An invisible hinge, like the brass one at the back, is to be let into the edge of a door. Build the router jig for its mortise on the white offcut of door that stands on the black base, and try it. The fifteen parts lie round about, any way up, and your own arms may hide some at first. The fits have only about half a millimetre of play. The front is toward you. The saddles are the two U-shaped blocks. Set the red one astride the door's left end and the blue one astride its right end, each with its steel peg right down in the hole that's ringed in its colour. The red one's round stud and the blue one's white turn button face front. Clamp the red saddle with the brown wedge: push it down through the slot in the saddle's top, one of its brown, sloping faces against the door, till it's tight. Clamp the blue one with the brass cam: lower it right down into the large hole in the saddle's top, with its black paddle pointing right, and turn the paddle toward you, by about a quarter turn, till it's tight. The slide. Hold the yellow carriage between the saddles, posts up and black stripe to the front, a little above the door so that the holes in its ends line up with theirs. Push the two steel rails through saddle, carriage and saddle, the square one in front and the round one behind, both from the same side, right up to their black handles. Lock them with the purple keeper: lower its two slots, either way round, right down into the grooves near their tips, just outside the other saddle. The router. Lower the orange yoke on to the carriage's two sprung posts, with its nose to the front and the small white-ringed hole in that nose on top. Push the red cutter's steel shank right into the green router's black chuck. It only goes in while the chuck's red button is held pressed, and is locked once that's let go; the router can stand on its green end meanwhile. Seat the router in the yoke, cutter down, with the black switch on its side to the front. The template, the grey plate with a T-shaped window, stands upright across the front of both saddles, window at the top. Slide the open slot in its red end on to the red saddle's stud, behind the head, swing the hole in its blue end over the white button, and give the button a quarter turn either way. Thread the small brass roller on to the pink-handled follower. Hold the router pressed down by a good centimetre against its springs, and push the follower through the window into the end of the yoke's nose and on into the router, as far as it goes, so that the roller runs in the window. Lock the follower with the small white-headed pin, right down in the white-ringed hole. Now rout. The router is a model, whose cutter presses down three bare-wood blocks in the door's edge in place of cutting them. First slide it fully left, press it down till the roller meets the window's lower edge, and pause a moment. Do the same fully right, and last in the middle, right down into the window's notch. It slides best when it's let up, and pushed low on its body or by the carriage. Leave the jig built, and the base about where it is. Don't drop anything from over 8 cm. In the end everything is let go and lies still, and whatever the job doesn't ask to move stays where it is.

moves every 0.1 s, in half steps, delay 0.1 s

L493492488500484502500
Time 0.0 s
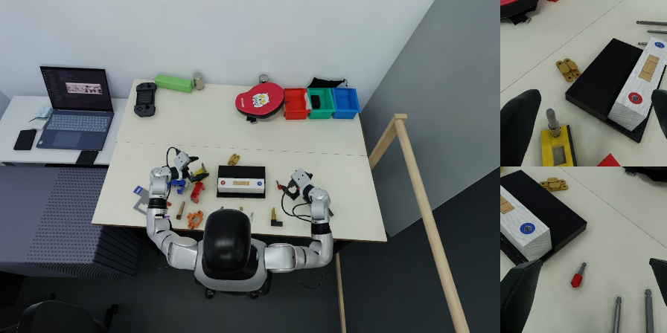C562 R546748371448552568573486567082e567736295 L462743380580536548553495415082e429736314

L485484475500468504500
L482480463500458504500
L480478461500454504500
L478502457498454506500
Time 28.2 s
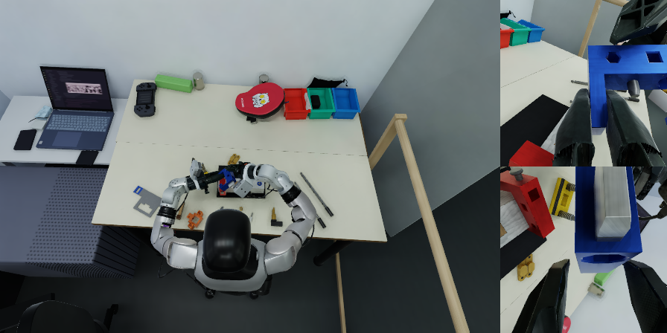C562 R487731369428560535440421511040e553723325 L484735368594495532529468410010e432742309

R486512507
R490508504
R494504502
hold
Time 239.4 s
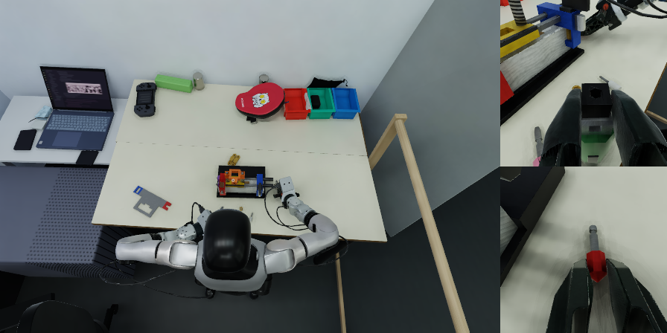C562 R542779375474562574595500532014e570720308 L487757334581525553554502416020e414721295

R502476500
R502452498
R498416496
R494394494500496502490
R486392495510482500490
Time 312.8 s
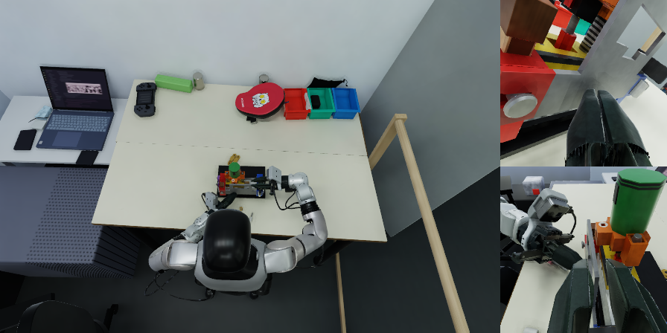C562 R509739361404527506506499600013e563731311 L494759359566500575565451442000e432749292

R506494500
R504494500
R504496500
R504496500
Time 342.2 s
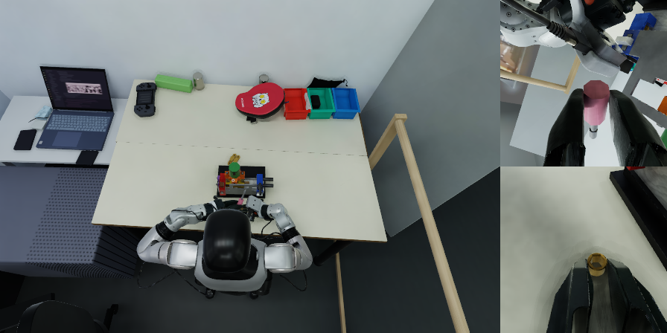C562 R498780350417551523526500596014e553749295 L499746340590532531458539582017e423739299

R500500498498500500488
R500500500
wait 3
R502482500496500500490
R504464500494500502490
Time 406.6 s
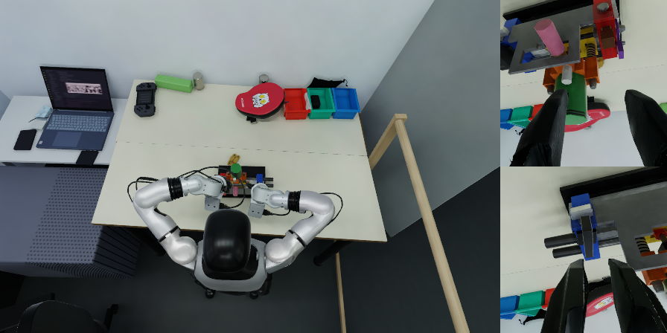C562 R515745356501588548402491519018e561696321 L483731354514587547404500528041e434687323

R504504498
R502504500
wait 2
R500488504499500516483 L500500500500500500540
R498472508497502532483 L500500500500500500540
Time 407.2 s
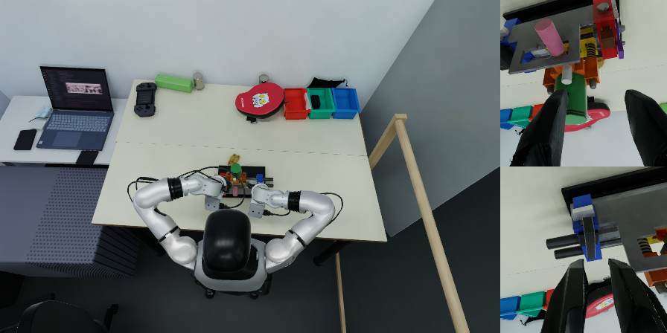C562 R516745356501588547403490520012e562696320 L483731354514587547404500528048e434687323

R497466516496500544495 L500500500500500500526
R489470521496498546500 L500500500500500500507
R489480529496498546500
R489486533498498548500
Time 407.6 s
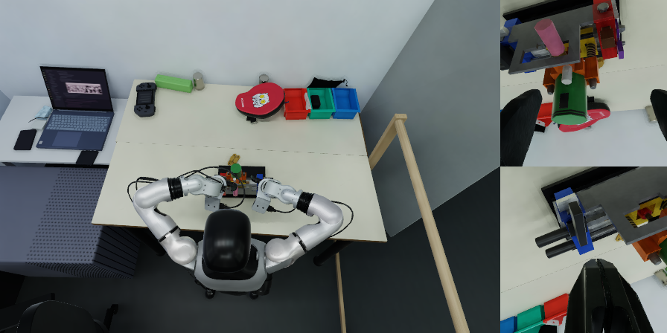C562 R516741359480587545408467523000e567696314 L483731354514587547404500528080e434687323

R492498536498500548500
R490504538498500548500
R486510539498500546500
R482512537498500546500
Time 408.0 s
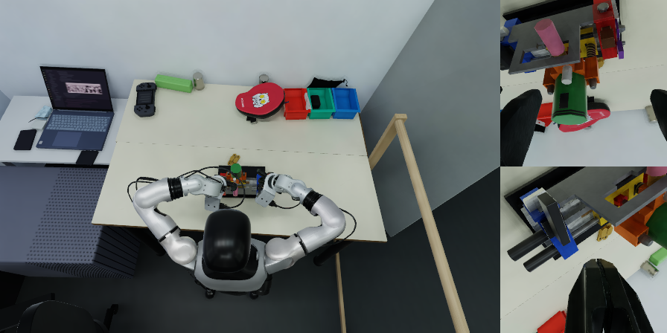C562 R515741364460580544419446525000e569699311 L483731354514587547404500528080e434687323

R485506525499500532500
R483506519499500530500
R479506515499500530500
R479510513499500530500
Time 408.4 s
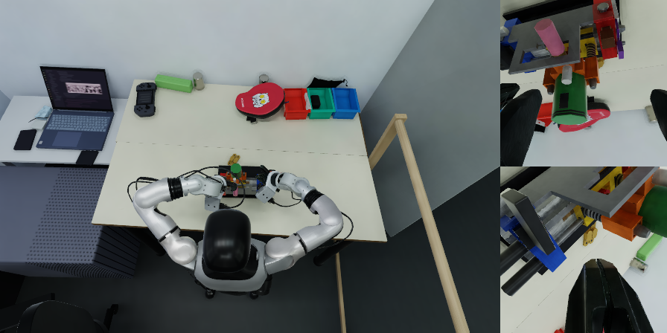C562 R512744369442569543435429527000e568703313 L483731354514587547404500528080e434687323

R480502511501500524500
R480496507501500518500
R480494505501500514500
R478494503499500514500
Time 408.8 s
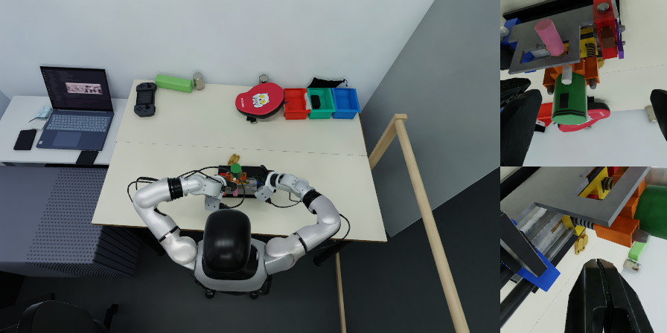C562 R509746371434562543444422528000e567706315 L483731354514587547404500528080e434687323

R478494503499500516500
R482494505501502514500
R490492504502502510500
R492490502502500506500
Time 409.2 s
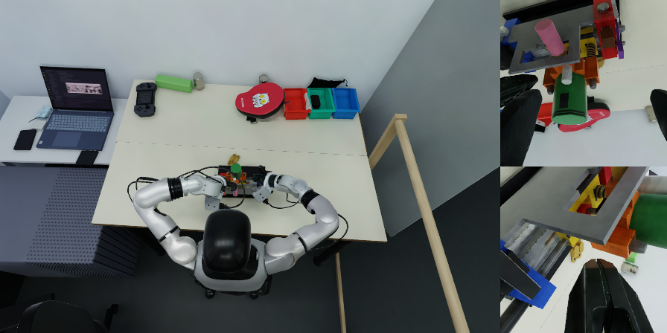C562 R507747371431558543450419529000e567708316 L483731354514587547404500528080e434687323

R494490500
R494490500
R494490500
R494490500
R496492500
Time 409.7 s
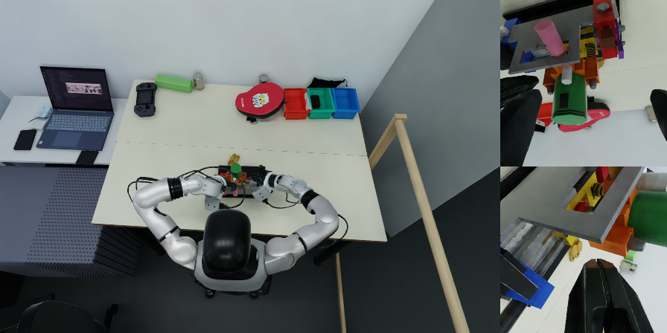C562 R507747371430557543451418529000e567708316 L483731354514587547404500528080e434687323

R496494500
R498496500
hold
hold
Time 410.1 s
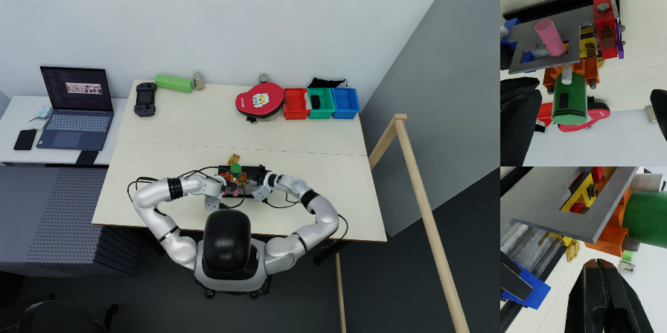C562 R506746371429556543452417528000e567708316 L483731354514587547404500528080e434687323

R492498500
R486498501
R488500503
R488500501
R488500501
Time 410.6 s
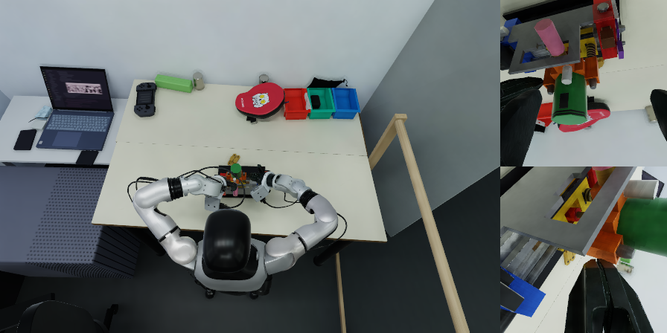C562 R504746371429556543452417528000e566708317 L483731354514587547404500528080e434687323

R488500501
R486500501
R482498499
R482498497
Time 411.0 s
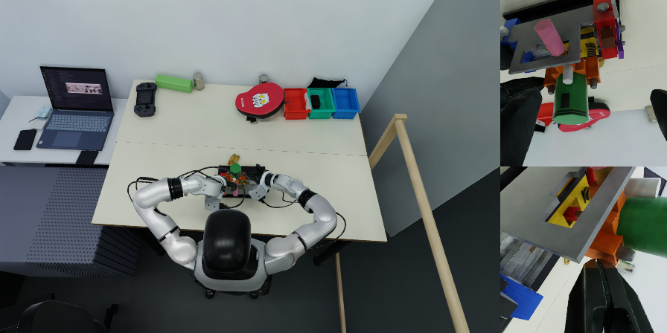C562 R503746372430556544451417529000e566709317 L483731354514587547404500528080e434687323

R486498497
R490498496
R492498496
R492498496
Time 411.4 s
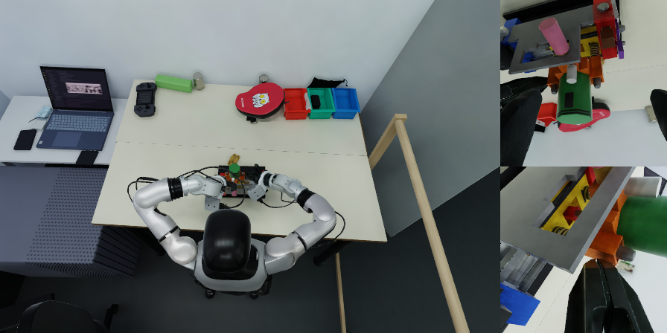C562 R502746372431557544451418529000e565709318 L483731354514587547404500528080e433687323

R492498496
R492498496
R492498496
R494498496
R516496497 L484492499500500500460
R538494496498498498500 L468484499500500500460
R540468496496498494500 L452474496498502500460
R540444504493504486500 L446470496498504500460
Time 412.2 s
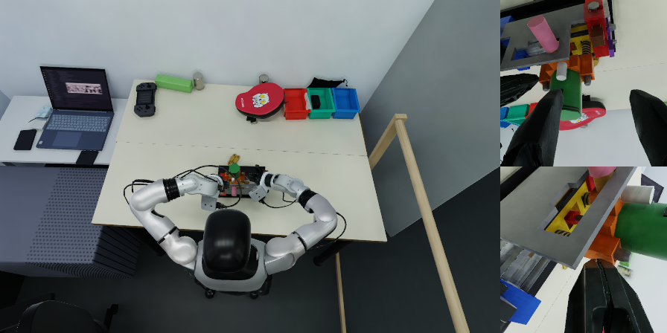C562 R504744371429557542451418528000e566708317 L479729355513587547404500527042e431687320

R526444503493504488500 L456476496498504500464
R502448500492504490500 L468482493498504500480
R484446499492504492500 L472484495
R472436501494504492500 L468482495
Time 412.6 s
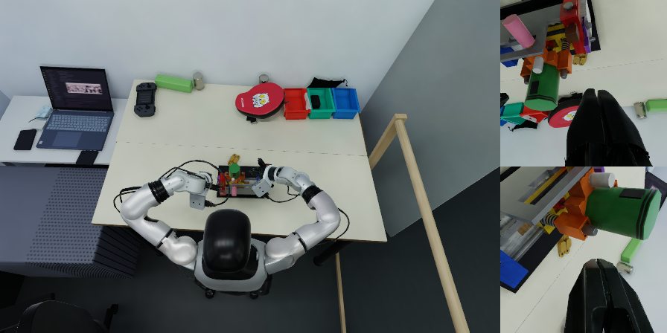C562 R505734371433562540445422530000e566702316 L471725355513587547404500527000e426687315

R482458501494504494500 L478486497
R476468503494506492500 L492494496
R470472503492506490500
R464468506494506492500
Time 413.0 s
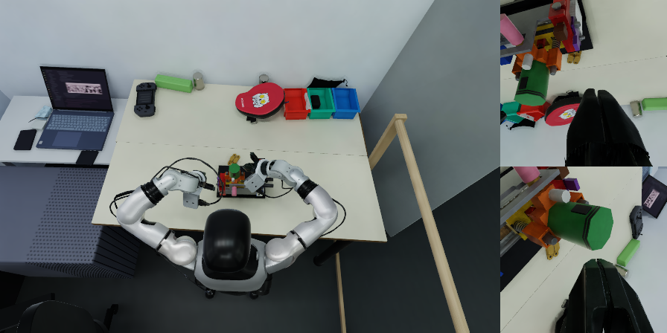C562 R498725370435566538442425531000e563698319 L467723354513587547404500528000e424687312

R476476507494508492500
R488484511496510494500
R498502510496508496500
R505516512496508496500
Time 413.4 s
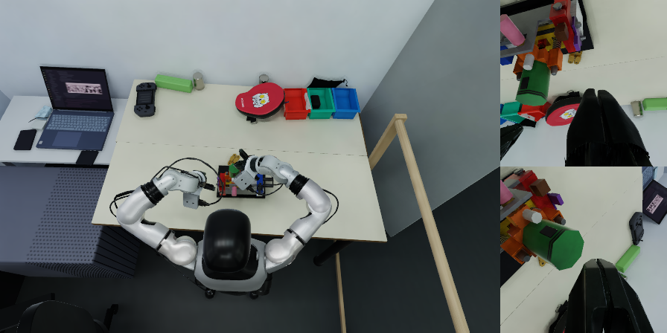C562 R492721369437569536439428532000e558695323 L467723354514587547404500528000e424687312

R506522510498506496500
R509524512498508496500
R509524512498506496500
R507522512500506494500
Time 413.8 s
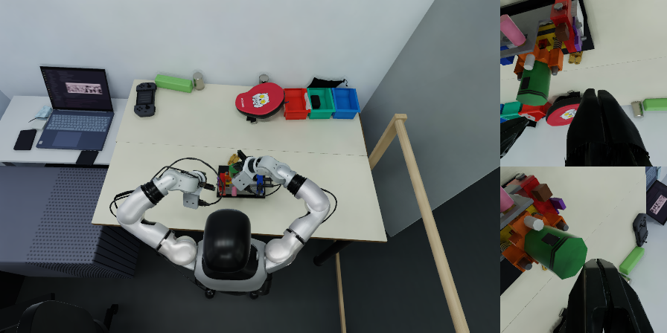C562 R490723369438570534439429534000e557696324 L467723354514587546404500528000e424687312

R509522512500506494500
R511518514500506496500e500516504
R511514512500506496500e502514502
R513504511502506498500
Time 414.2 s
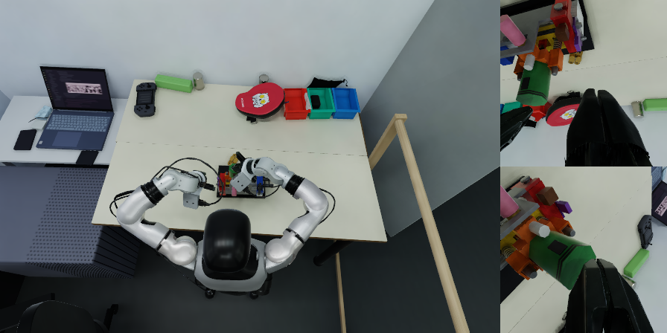C562 R490726369439572533438430535000e557697325 L467723354514588546404500528000e424687312

R515498513504506498500
R513502511502504498500
R515502511502506496500
R512502509502506498500
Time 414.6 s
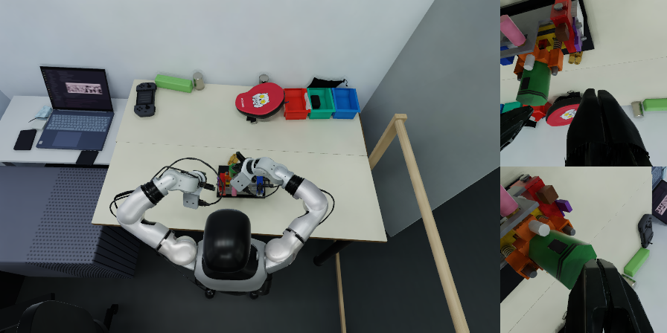C562 R490727370439572534438430535000e557698325 L467723354514588546404500528000e424687312

R506502506
hold
hold
hold
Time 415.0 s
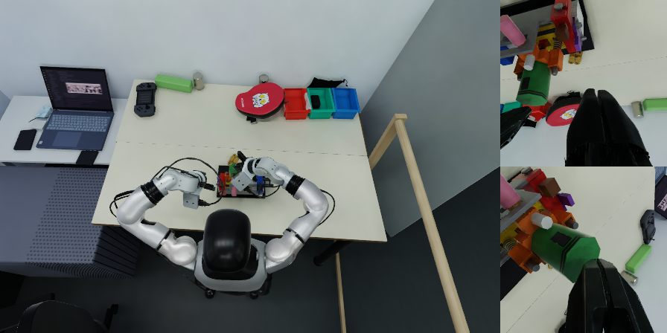C562 R491727370440572535438431536000e557698325 L467723354514588546404500528000e424687312

R500510500
R500518500
R500516498
R500516498
R498518498
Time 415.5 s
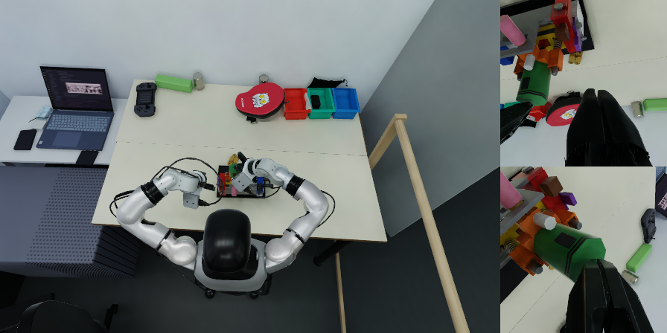C562 R491729371440572536438430536000e557699325 L467723354514588546404500528000e424687312

R498520498
R498516498
R500518494496498496500
R502522492494498494500
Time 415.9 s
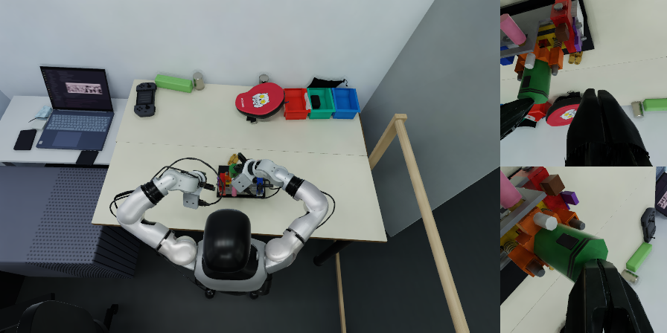C562 R491730371440571537439430536000e557700325 L467723354514588546404500528000e424687312

R504522490494498492500
R504518492494498494500
R504514494496498494500
R502514494496498496500
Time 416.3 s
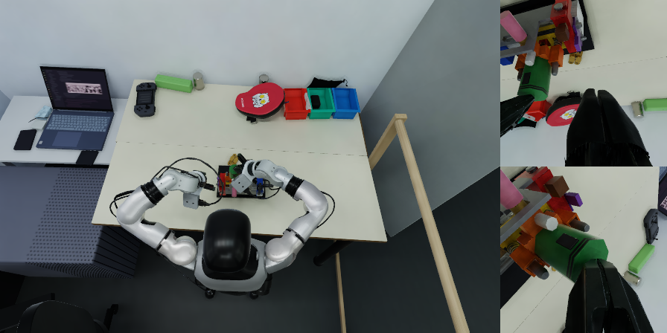C562 R491731371441572536438431536000e557700325 L467723354514588546404500528000e424687312

R502512494
R502512494
R502510494
R502510494
R502508496
R500506496
R500506496
R500506496
R500506496
R502506496
R502506498
R502506498
R502506498
R500506496
R502506496
R500492498
R500480500500500500500
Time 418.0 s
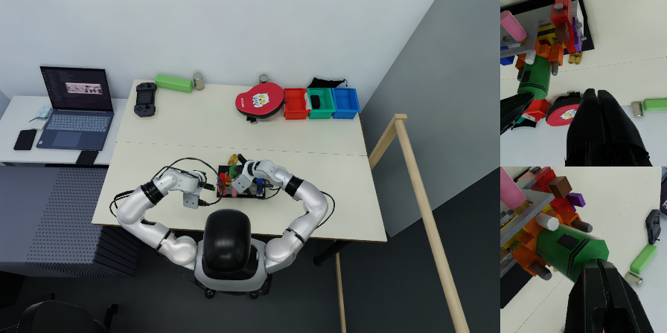C562 R491732371441573535437431537000e557700325 L467723354514588546404500528000e424687312

R498468502502500502500
R496458504502500508500
R496462506504502508500
R496472506504502508500
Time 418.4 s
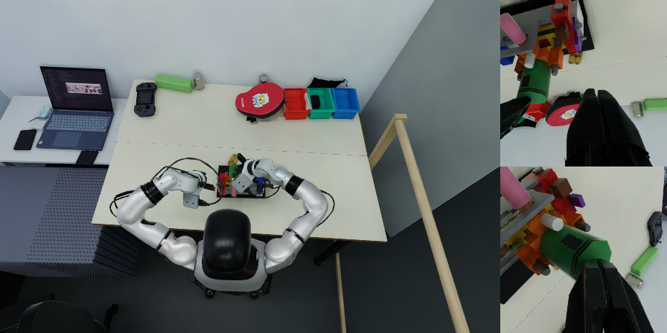C562 R492730370442574534435433536000e557699325 L467723354514588546404500528000e424687312

R496480506504502506500
R496480504504502506500
R496480504504502506500
R496480504504502506500
R494482504502502506500
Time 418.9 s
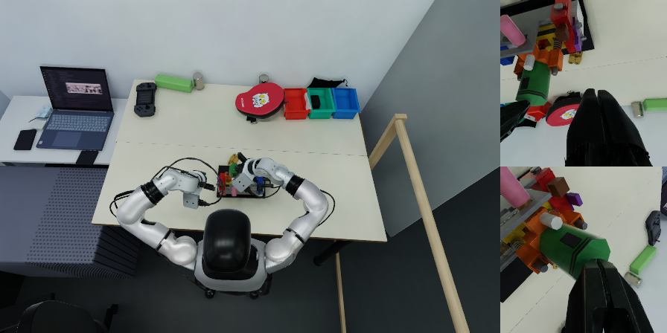C562 R492729370442574534436433536000e557699325 L467723354514588546404500528000e424687312

R496488504
R498494502
hold
hold
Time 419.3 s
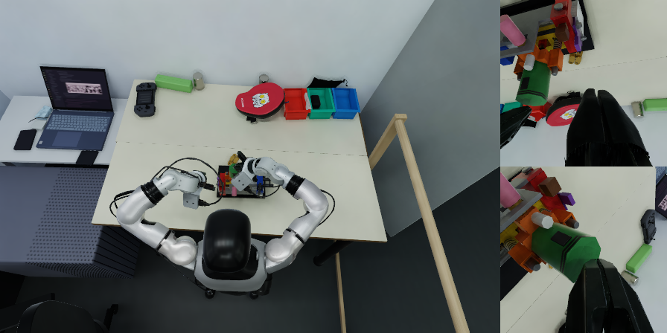C562 R491727370441572535437431536000e557698325 L467723354514588546404500528000e424687312

hold
hold
R506478498 L506514510491496488500
R512456495 L511530520483492477500
R535450486 L509536528483488471500
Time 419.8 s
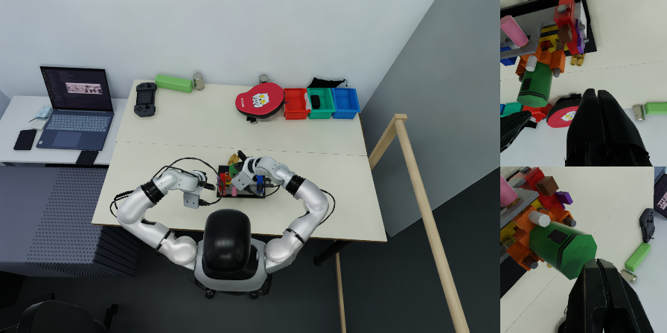C562 R492725371441572536438430536000e558697324 L468725354517589543404506527000e424688313

R555458478 L507534530485488473500
R559466473 L505528526487490477500
R553468468 L505534530485488475500
R555468468 L506540534481488469500
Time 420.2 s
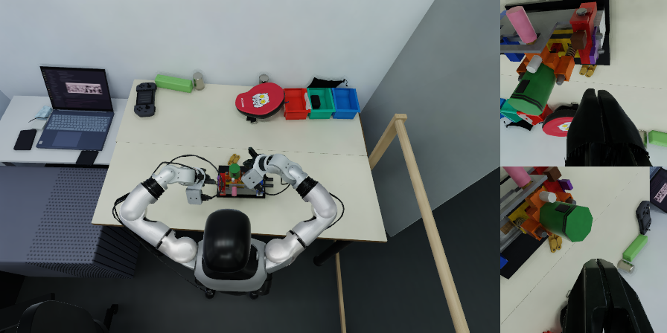C562 R501716368441572538439430537000e562694319 L470731359530589534405525519000e424692315

R535482476 L506546538479486467500
R513494487 L506542538480486465500
R502504496 L510538536480486465500
R502504500 L511534532481488467500
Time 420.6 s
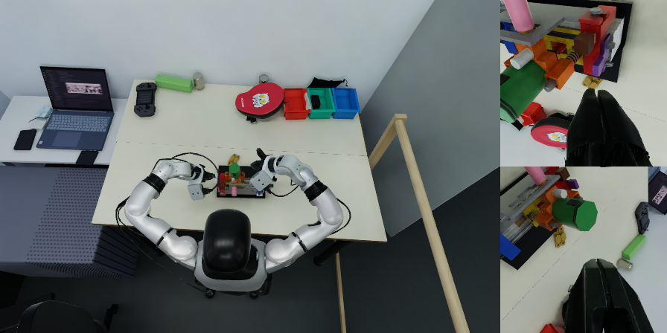C562 R507712365440572537438430536000e565693314 L472740364546585525411546506000e425697319

R502506500 L509518522487492479500
R502506500 L511512518489492478500
R502506500 L519508513487492477500
R502504500 L521510511487492477500
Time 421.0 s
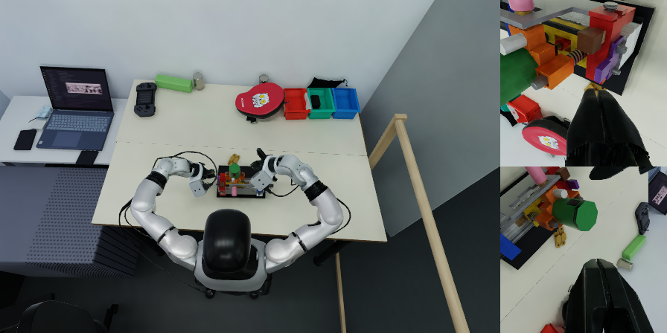C562 R507712365440572536438430536000e565693314 L474745368557580520419558496000e427701323

L520500509491494482500
L520496505493494486500
L522494501493496488500
L520496501493496488500
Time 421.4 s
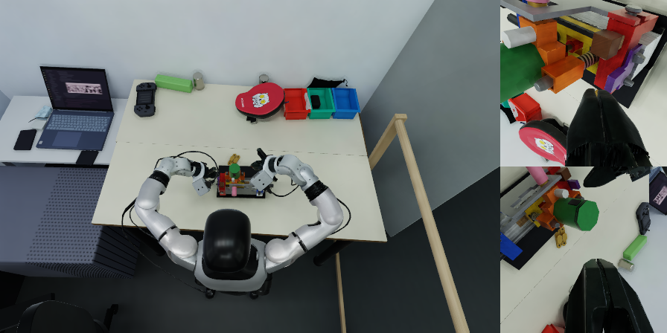C562 R507713365441572536438431536000e565693314 L478747369564575517425566489000e429704325

L520496501493496488500
L518496503496496490500
L512494501498498492500
L506494502
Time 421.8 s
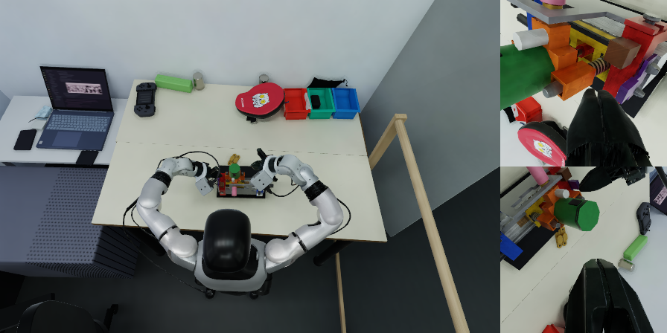C562 R507713365441572536438431536000e565693314 L480747369567573516429569485000e430705326

L504492500
L504492500
L506492498
L504494500
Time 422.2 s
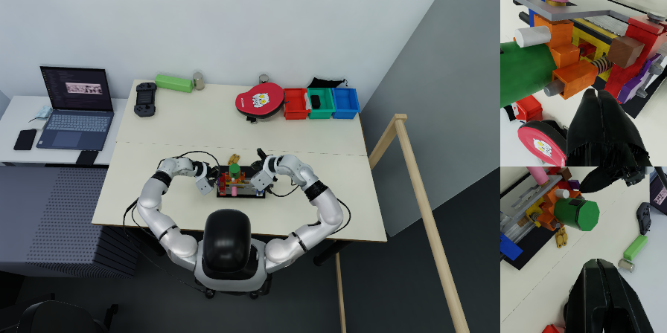C562 R507713365441572536438431536000e565693314 L481747370568572516430570484000e430705326

L502494500
L502496500
hold
hold
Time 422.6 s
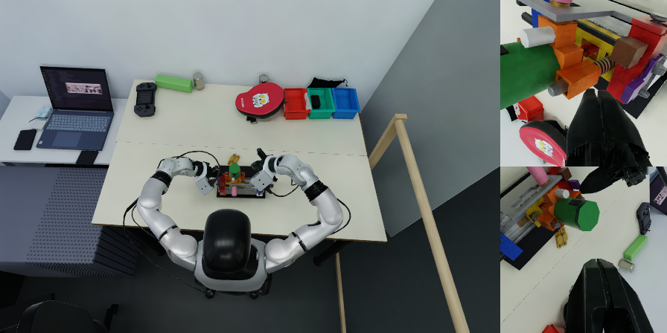C562 R507713365441572536438431536000e565693314 L481747370568571516430570485000e430705326

hold
L506498502
L512500501
L514500501
L516502499
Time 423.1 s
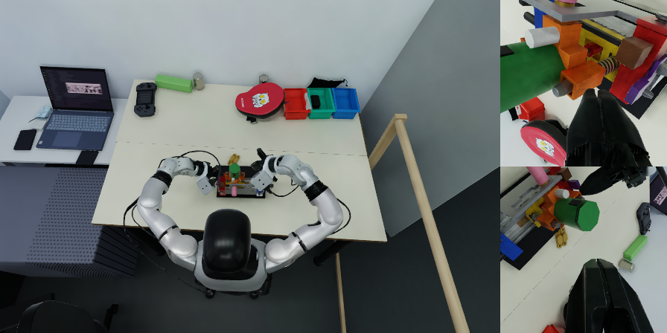C562 R507713365441572536438431536000e565693314 L482746370569571516431570485000e430705326

L516502499
L516502499
L522500497
L524498495
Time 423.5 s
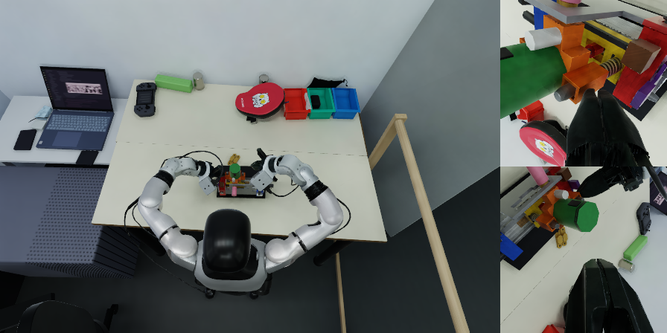C562 R507713365441572536438431536000e565693314 L483747370568572517430570484000e431705327

L524498495
L524498495
L526498497
L526496497
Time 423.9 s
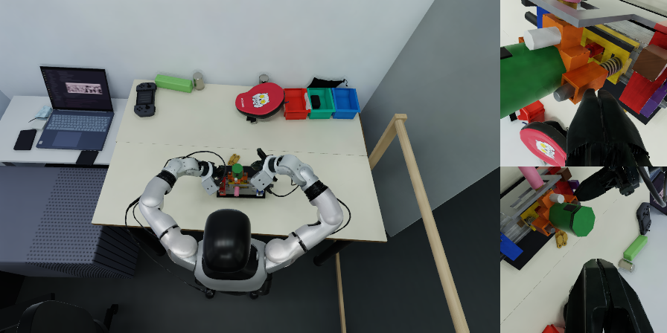C562 R507713365441572536438431536000e565693314 L486747370567572517430569484000e432705327

L526496497
L526498495
L524496495
L524496495
